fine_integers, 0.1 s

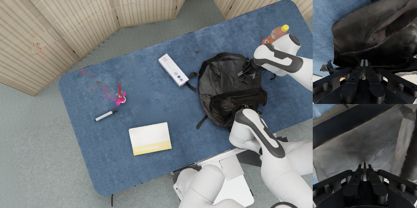R 461 -196 97, -7 45 -89, -94 26 21, 1. L 284 -147 109, 61 -24 -75, 36 93 -1, 1. Camera 248 360 1383, 15 -5 -99, -31 -95 0
46087,-19616,9739,-16754,23196,6157,143,28418,-14671,10874,4392,23945,-1801,129

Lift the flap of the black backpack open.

46394,-19684,9176,-17001,23376,6051,30,30548,-13412,13146,4456,23761,-1639,41
